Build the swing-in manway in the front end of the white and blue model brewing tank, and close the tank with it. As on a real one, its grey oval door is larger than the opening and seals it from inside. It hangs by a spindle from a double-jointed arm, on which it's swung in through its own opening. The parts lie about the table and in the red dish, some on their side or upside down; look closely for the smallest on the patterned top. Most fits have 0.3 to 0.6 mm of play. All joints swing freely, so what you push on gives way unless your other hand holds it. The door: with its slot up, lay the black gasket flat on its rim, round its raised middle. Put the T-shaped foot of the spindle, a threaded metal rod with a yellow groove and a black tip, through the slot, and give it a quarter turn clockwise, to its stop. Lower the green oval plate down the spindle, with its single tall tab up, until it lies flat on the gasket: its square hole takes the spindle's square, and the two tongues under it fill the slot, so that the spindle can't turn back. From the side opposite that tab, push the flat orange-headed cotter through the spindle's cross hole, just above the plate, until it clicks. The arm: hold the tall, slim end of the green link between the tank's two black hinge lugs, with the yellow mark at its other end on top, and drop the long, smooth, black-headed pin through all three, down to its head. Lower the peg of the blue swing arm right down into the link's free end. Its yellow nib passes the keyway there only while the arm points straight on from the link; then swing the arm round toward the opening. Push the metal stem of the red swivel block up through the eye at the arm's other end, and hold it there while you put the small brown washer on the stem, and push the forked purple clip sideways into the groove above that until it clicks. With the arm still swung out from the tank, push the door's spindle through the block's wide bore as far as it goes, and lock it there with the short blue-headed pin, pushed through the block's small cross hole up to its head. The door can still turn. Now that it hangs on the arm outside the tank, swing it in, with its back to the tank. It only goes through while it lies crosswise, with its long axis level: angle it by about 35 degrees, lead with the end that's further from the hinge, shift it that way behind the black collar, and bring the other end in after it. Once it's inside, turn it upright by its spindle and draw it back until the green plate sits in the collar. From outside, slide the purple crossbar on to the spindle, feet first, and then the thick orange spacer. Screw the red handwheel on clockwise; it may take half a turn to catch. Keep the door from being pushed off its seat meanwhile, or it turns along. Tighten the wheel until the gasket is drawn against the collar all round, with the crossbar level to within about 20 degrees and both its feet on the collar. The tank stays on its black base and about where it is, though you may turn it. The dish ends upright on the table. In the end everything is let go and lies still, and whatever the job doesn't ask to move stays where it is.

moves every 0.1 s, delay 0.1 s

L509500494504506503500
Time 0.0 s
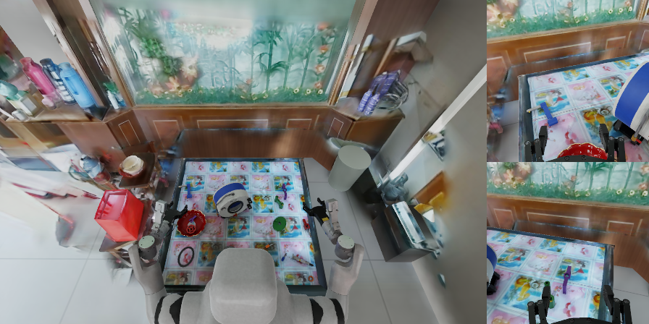C551 R583740385475526593596498527071e584767260 L420752385525531592597500474070e421772259

L519501487507512506500
L525506479508516509500
L529507476510520511500
L530510475511521511466
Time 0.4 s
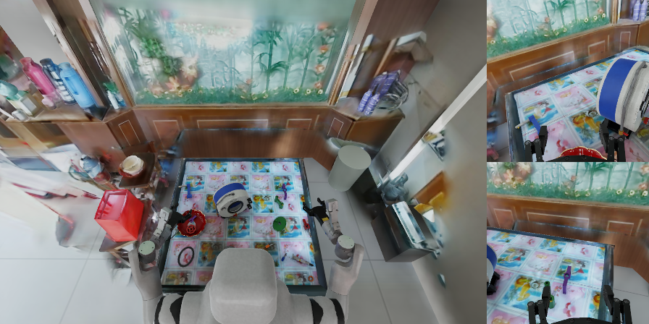C551 R583740385475526593596498527071e584767260 L429751379540523589589514456070e420771252

L528513476510521511466
L528515477510521511477
L528515478510522511494
L528515479510522511500
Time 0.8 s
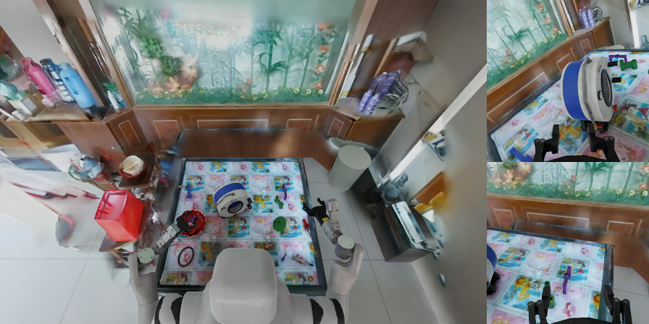C551 R583740385475526593596498527071e584767260 L441755369564516576567537436038e416767246

L526515480511521511500e474486499
L526515481511521511500e469483502
L525517480510522512500
L525515480511522512500
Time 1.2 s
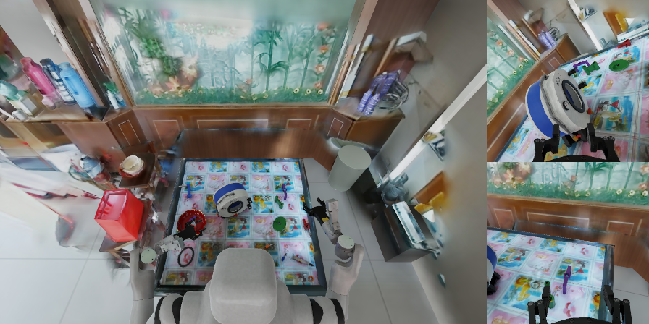C551 R583740385475526593596498527071e584767260 L452760360582516555538558427037e407762247

L524512482512521511500e471484515
L524511483512521512500e467479518
L523513482512522513500
L523512483512522513500
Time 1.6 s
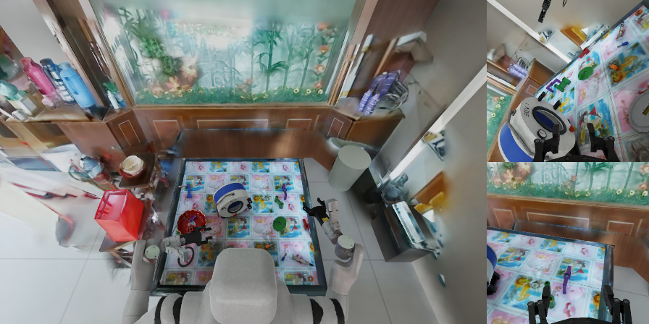C551 R583740385475526593596498527071e584767260 L462765352592522531504574433037e397757254

L523510484512521513500e479485525
L523508484513521513500e478481526
Re505498498 L522510482513521513500
Re505498497 L522509484513521513500
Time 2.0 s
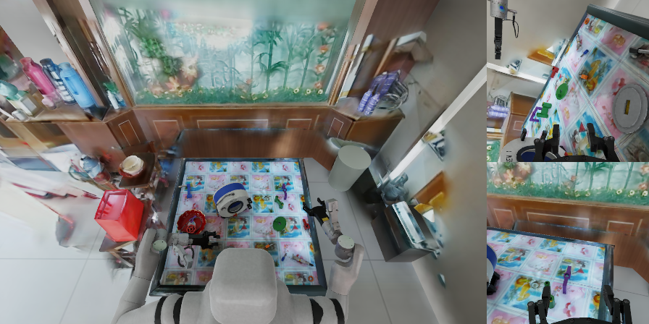C551 R583740385475526593596498527071e584767260 L471770344593536508472583452037e391752264

L523508484514521513500e491489529
L522507485514521512500e490486530
L520509484514521513500
L520509485514521513500
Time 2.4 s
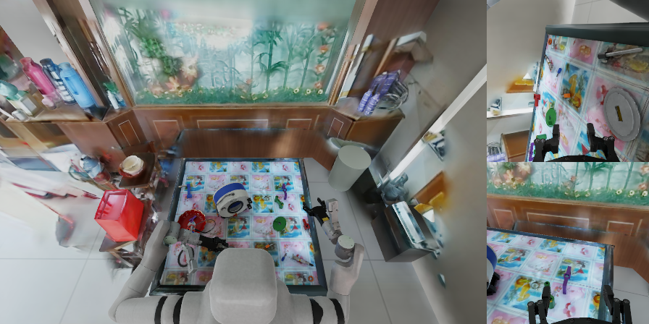C551 R583740385475526593596498527071e585767259 L479774337585552490447582481037e389749276

L522507485514521512500e502494533
L521508486514521512500e502491534
L518508486514522512500
R494513506498498499500 L518509487514522512500
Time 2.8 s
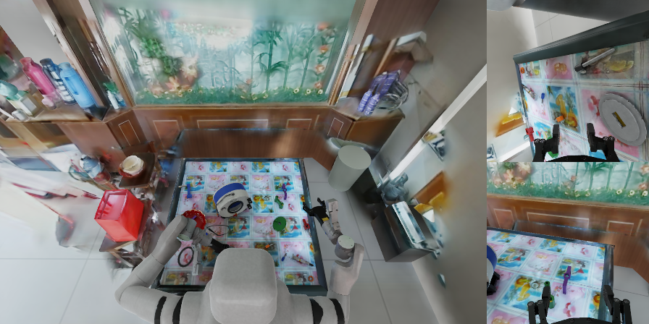C551 R583740385475526593596498527071e585766259 L486779331569570479432572515037e391747288

R489527512497496499500 L519509487514522511500
R484540518495493498475 L518509486514522511500e509484538
R481546521493492498475 L516510487514522512500
R479549523493492498484 L516511487514522512500
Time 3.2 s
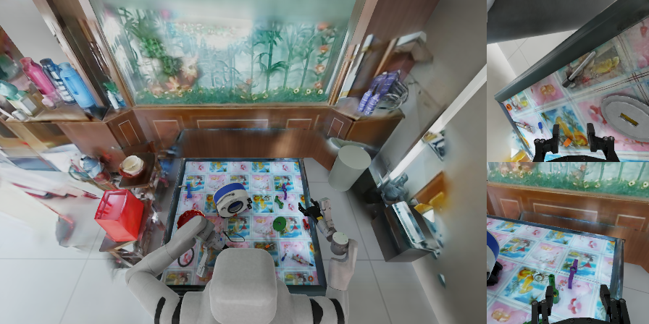C551 R578753390469531590594498534055e587766261 L493784326549584477432554549037e397744302

R478549524494492497500 L516512487515522512500
R479546522494492497500 L515512487514521512500e523474542
R481542521494492498500 L514512488513520512500e527472542
R484537519495493498500 L512512489512518511500
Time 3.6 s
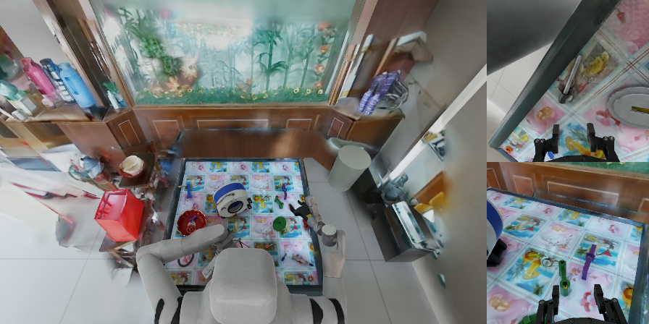C551 R569773399460541582590498544046e589765268 L499789320528595484443530577037e406737318

R486533518495494498500 L512512490511517510500
R487528516496495499500 L511511491510514509500e533477528
R488524515497496499500 L510511493509512508500e533476525
R490519512498496499500 L507509494507510507500
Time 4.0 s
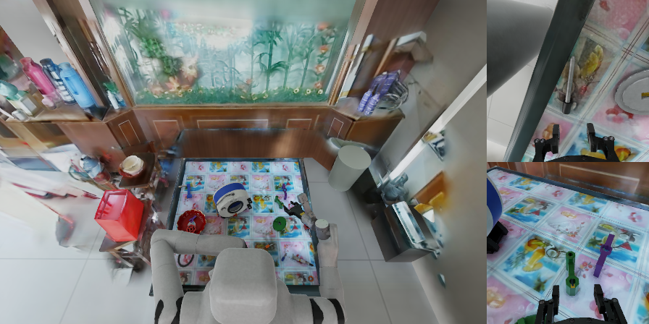C551 R564787406455547576586500551046e590764277 L504794316513599494459511591037e419729330

R490515510498497499500 L506508495506508506500
R494510508498498500500 L505506497504506504500
R494506506 L503504498503504503500e516480510
R497502504 L501502500e509482507
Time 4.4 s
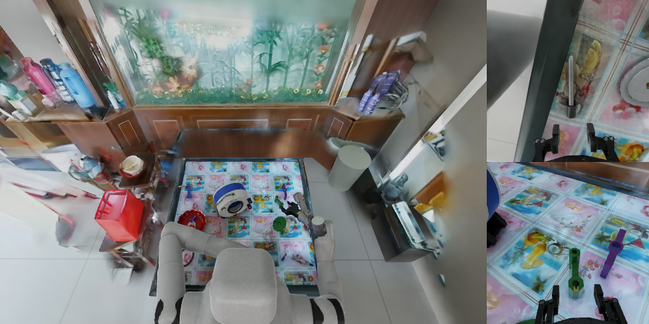C551 R561794409453550572584500555046e589763282 L506797313506600500468502595037e428724334

R497500502 L499500503
R498498502
R498498501
R499499501
hold
hold
R499499501
R499499501
R499498501
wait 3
R497507504500500499491 L500510499500500499491
R495514507500500499491 L500518499500501499491
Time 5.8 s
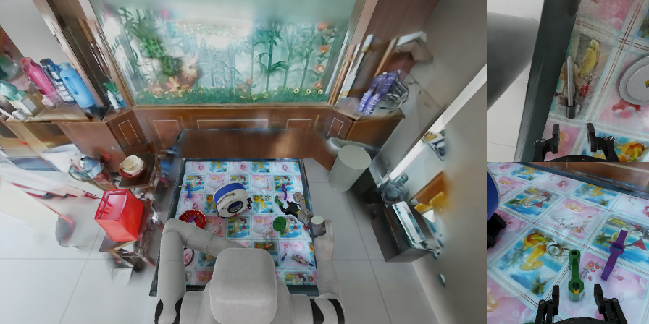C551 R561794410452550572584500555045e589763283 L507797314506600502470499595036e430720336

R494515507500500500494 L497519495498501500494e501501500
R497509505 L498512496e504489504
R498507504 L498509501
R498508504 L499509501
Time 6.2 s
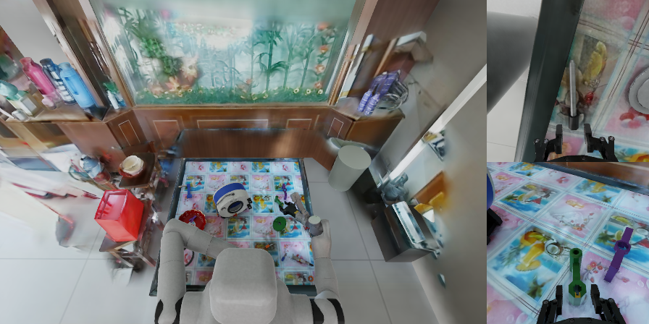C551 R559799412452550572584500555038e587763285 L507803313506600501470501596029e430721336

R497508504 L499509498e504491503
R498506504 L499508498e506486505
R498505503 L498507502
R499505503 L499506501
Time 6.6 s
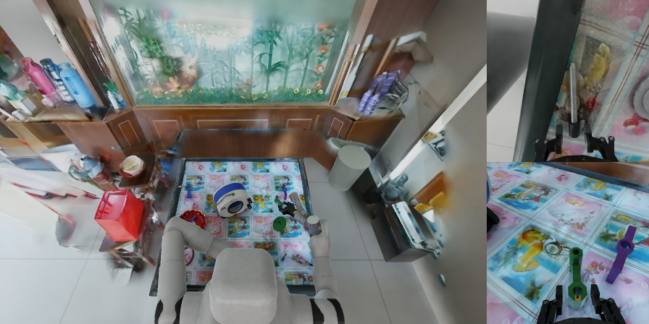C551 R558801414452550572584500555038e586763287 L506807313506600501470501596029e432718337

R498504503500500500493 L500505499500500500492e504493502
R498503503500500500493 L500506498500500500492e504492502
R498502502500500500492 L499503501501500500492
hold
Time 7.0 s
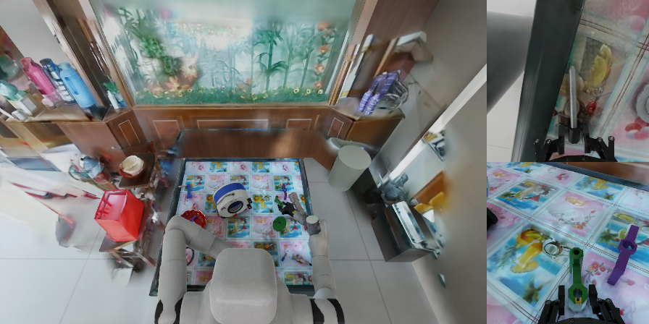C551 R558803415452550572583500555031e585763288 L506809313506600502470500595022e433717337

hold
hold
hold
hold
R500500500500500500473 L500500500499500500481
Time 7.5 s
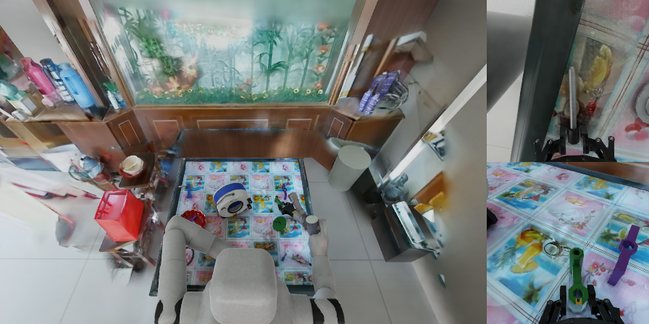C551 R557803415452550572584500555028e585763288 L506809313507600502470500595019e433717337

R500500500500500500473 L500500500499500500481
R500500500500500500477 L499500501500500500487
R500500500500500500477 L500500501500500500487
R500500500500500500477 L500500501500500500487
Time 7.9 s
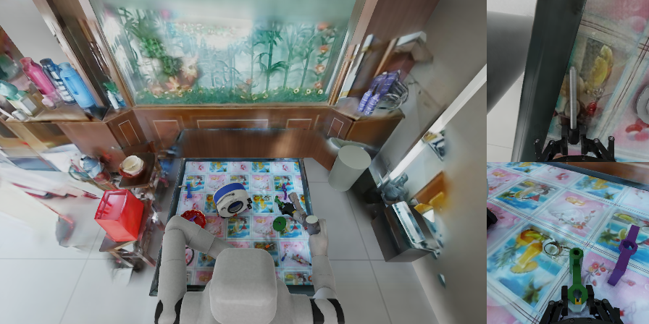C551 R557803415452550572584500555024e585763288 L506809313507600501470501595015e433716337

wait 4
L500488500
L500476500
L501470513506498496490
L502471525510495492490e482476498
L501469535513492489490e472478494
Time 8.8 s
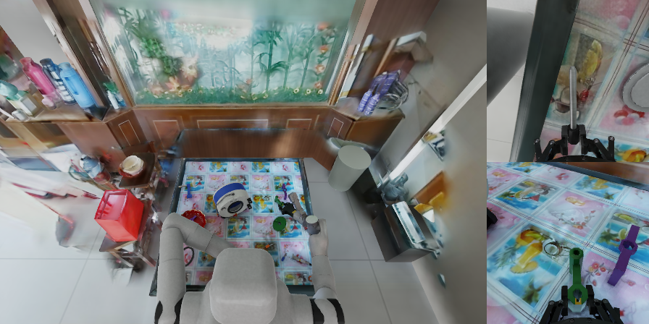C551 R557803415452550572584500555024e585763288 L507800316510599505467498595015e430711337

L500465543516490486490
L500463546517488485490
L500463546517488485490
L500463547517488484490
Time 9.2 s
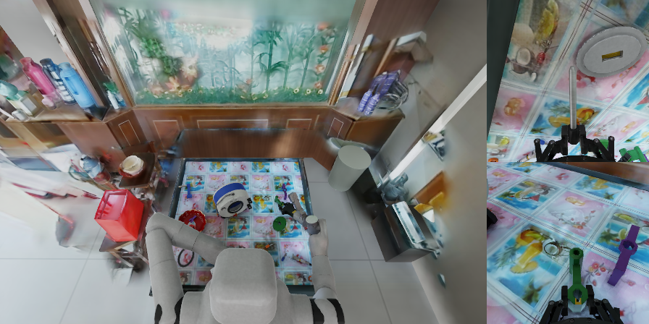C551 R557803415452550572584500555024e585763288 L508787334528591530452486587015e417706334

L499464546517488484490
L499464545517488484490
L500465544516488484490
R500487500 L500465544516488485490
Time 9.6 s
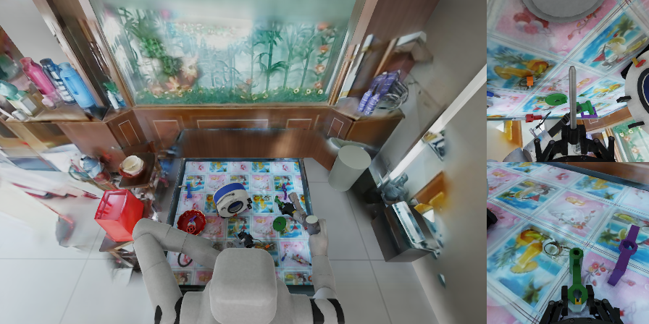C551 R557803415452550572584500555024e585763288 L509771354540572557434480572015e407706329

R500474500 L499465545516488485490
R486471489501493500490 L499466546516488484490
R473476478501486500490 L499467546517488484490
R463483470500482500490 L499474543515489486490
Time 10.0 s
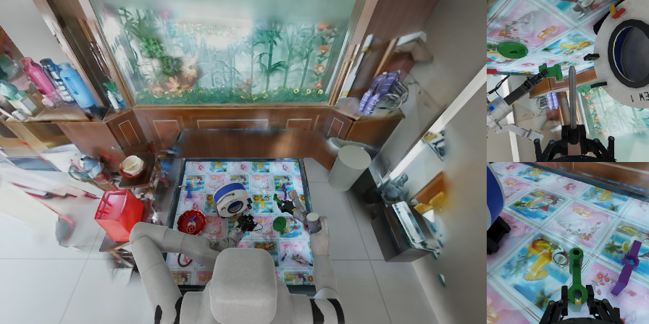C551 R553794412447549569580500561024e587763287 L510755373543545578418482555015e405710327

R461484467500481500490 L500480540514489486490
R462485468500482500490 L500486537513490487490
R466486471500484499490 L501494532511492489490
R471488476500486499490 L500498528510493491490
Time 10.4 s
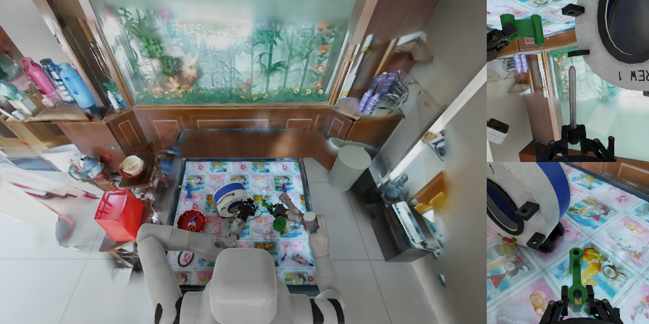C551 R536788400431549553561501579024e590761286 L510746390537518591408491539015e409716329

R474487480500487500490 L500501525508493492490e515526502
R479489484500490500490 L501503520506494493490e513526500
R483490487501492500490 L501503516505495493490
R488494490501494500490 L501502511504497496490
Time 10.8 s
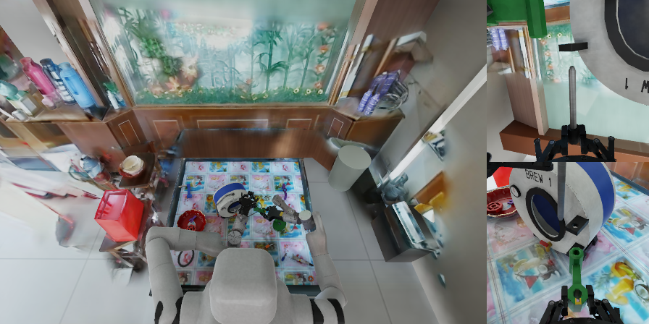C551 R526783392423549541547501588024e591760288 L510745400530503595405497530015e414724329

R492495493500495500490 L500501508503498497490
R496497496 L500500504e502510497
Le501508497
hold
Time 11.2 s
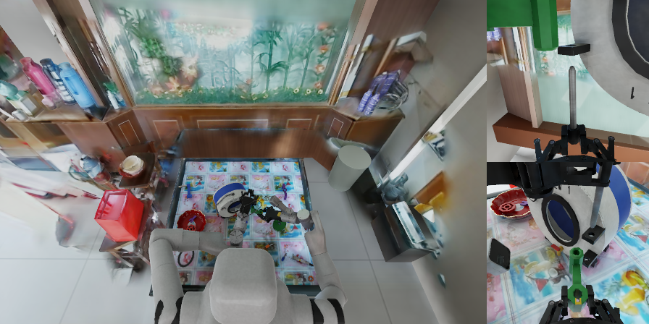C551 R522782390421549537542500591024e591760289 L510746402528498596404500528015e416727329

hold
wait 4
R499500503
R499500505
R498500506
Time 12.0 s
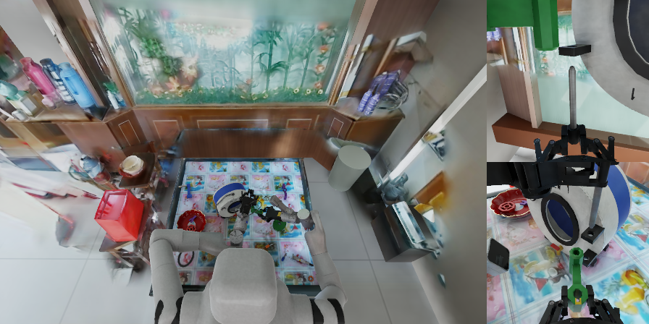C551 R523782390421549536542501591024e592760289 L510746402528499596404500528015e416728329

R496500506
R496500506
R496499505
R496500506
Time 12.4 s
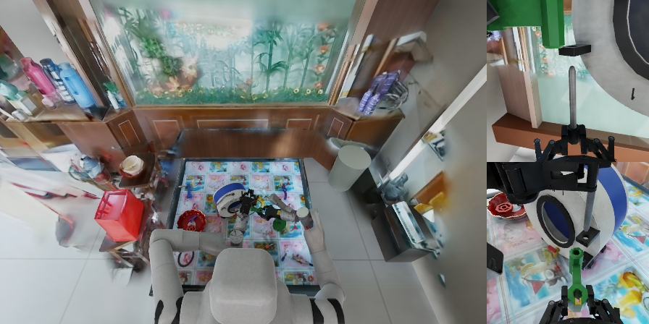C551 R522782393421550537542501591024e591759292 L510746402528499596404500528015e416728329

R495500506e501496508
R496500504e502496506
R499500505
R499500507
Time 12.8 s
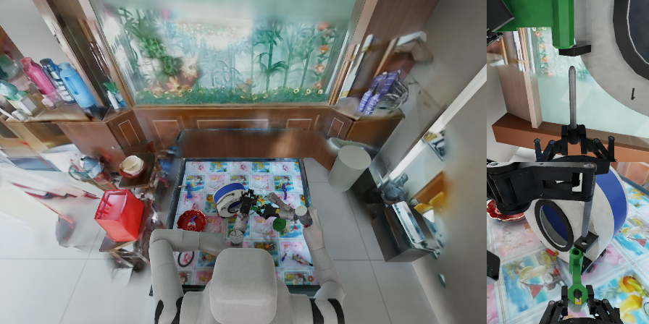C551 R520782394421549536542501591024e591758294 L510746402528499596404500528015e416728329

R498500506
R496500506
R495500506
R496500505
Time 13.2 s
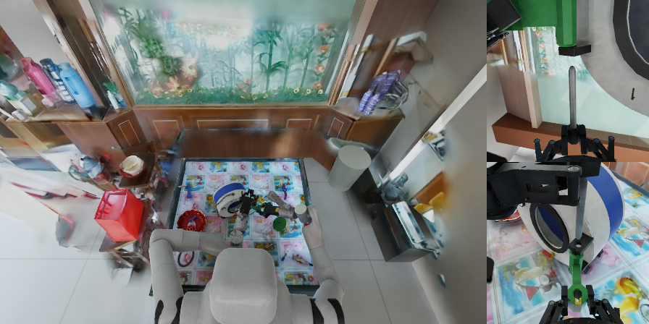C551 R520782397421550536542501591024e590758296 L510746402528499596404500528015e416728329

R498500503
R499500502
hold
hold
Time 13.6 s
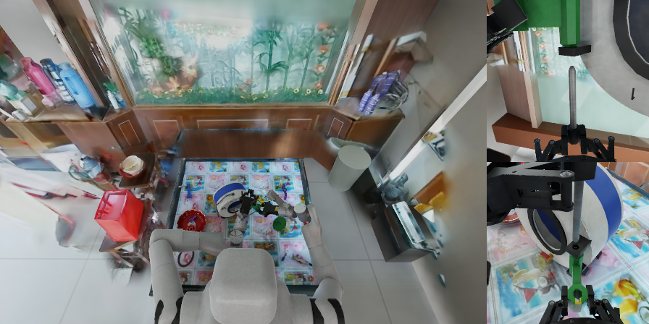C551 R520782398421549536542501591024e589757297 L510746402528499596404500528015e416728329

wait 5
L500502501
L500505501
L501504500
L502505499e500512495
L502506499e500514493
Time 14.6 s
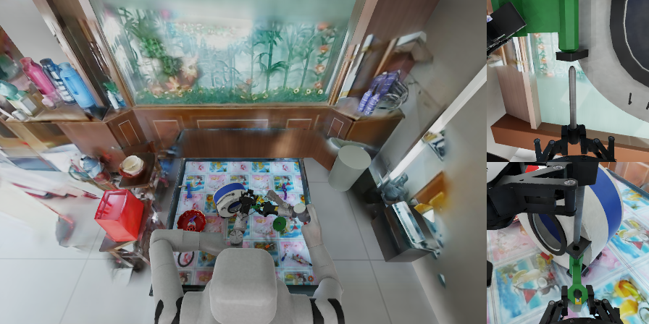C551 R519782398421549536542501591024e589757297 L510747403527498596404500527015e416729329

L499509500
L499508500
L500504500
L501505500e500511495
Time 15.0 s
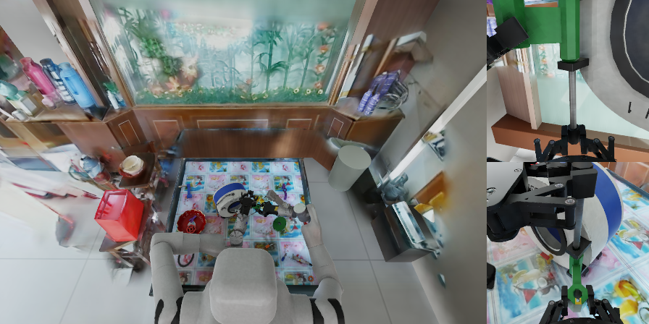C551 R519782398421549536542501591024e589757297 L510749403527499596404500527015e416733327

L501507499e500514493
L500509499
L500509500
L500508500
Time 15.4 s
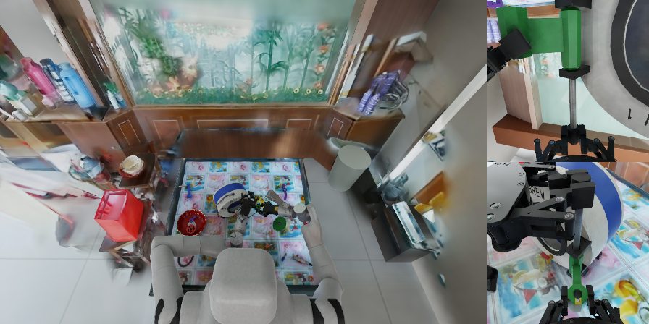C551 R519782398421549536542501591024e589758297 L510752403528499596404500528015e416736325

L500507500
L500508500e501512493
L500510500e501514492
L499510500
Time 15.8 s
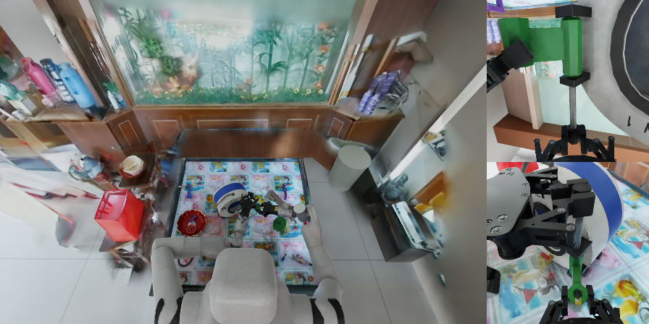C551 R519782398421549536542501591024e589758297 L510754403528498596404500528015e417739324

L500508500
L500508500
L500508500
L500508500e501510493
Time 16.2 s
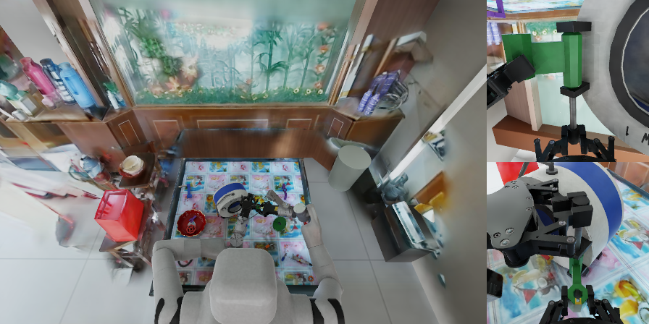C551 R519782398421549536542501591024e589758297 L510757403528499596404500528015e417741322

L500508499e501511493
L499509500
L500508500
L500508500
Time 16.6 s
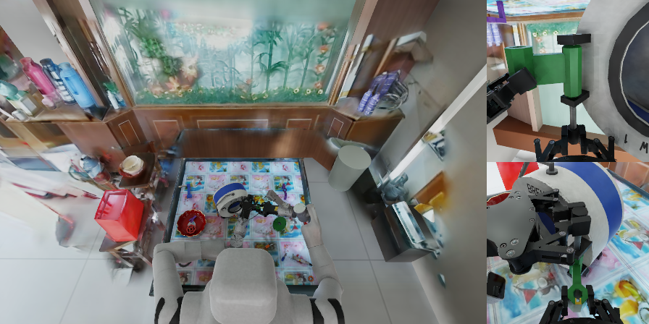C551 R519782398421549536542501591024e589758297 L510760403528498596404500528015e417744321

L500508500
L500508500
L500509500
L499510500
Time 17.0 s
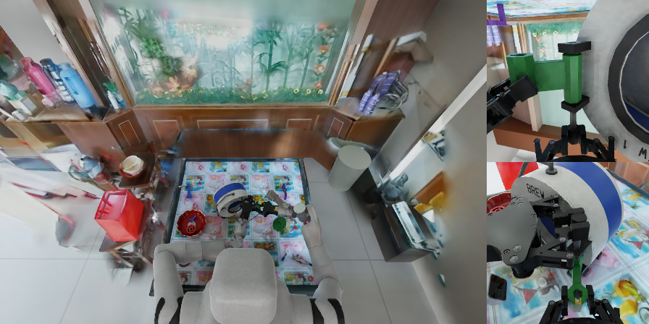C551 R519782398421549537542501591024e589758297 L510761403528498596404501528015e418745320

L500500500
L500500500
hold
hold
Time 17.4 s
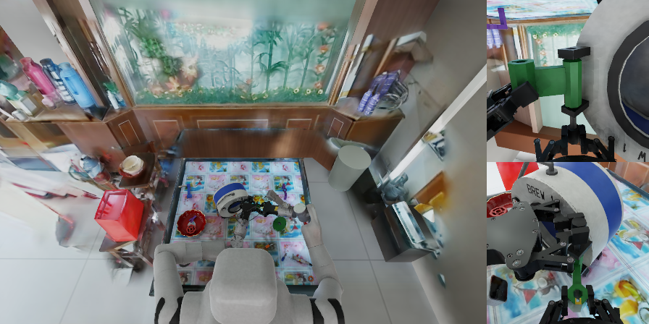C551 R519782398421549536542501591024e589758297 L510763403528499596404500528015e418745320

hold
L500499500501500499514
L500499499501500499508
L500500499500500500506
hold
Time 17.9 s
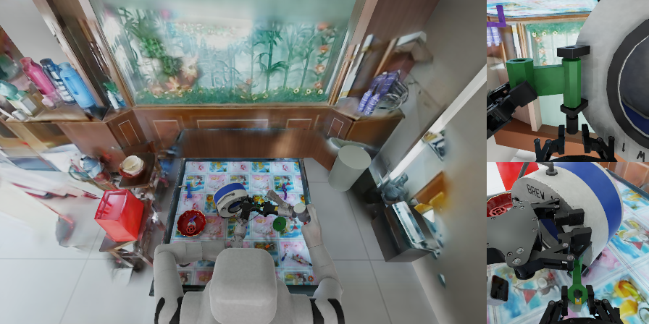C551 R519782398421549536542501591024e589758296 L510762403527498596404501527023e418745320

R498500497500508500490 L499501491
R497501494500516500490 L497501483
R494501491500518501490 L495490484497499500500
R494501491499518501490 L493477489495497500500
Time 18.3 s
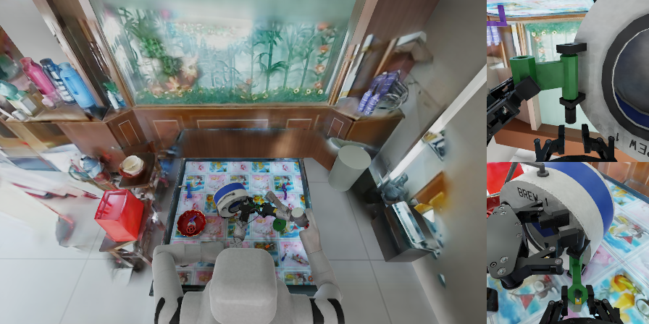C551 R519782397428550548555500583024e587761290 L509762399526499596404501526023e416745319

R493501491499519501490 L481460500494497499515e483491496
R493501491500519501490 L470454508491497499515e476487494
R493501492500519501490 L454463516488495499510
R492501492499518502490 L448473519486494499500
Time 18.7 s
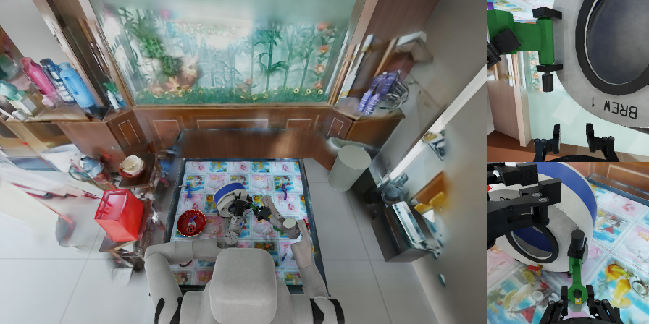C551 R517782395444550566576499565024e577768279 L499750400521513597402503521036e409741317

R492501493499519502490 L442488521485494500500
R492501493500519501490 L442496522485494500500
R491501494500519501490e463503479 L440507522484493501500
R491501494499519502490e466500482 L441510523485493500500e486489491
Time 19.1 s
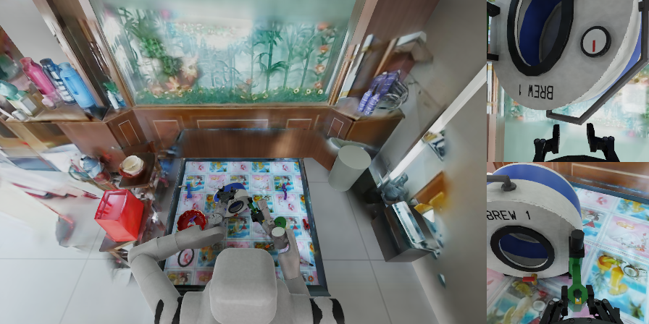C551 R515782394464549579591500542024e562772269 L477749409514537592401507512037e398732314

R493501495499510501490 L442516523484493500500e490492493
R496501497 L443522521483493500500
R498501499500500501514 L445526521485493501500
R498501499500500501510e514500505 L447528520485493501500
